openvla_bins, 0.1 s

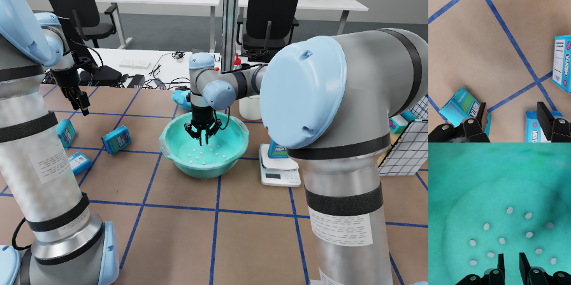R -40 -5 901, -1 74 67, 97 -15 18, 21. L -499 -121 900, -2 74 67, 80 41 -44, 61. Camera 674, 1 -74 -67

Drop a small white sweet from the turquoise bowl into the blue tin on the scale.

128 129 128 128 128 128 61 128 128 128 128 128 128 177
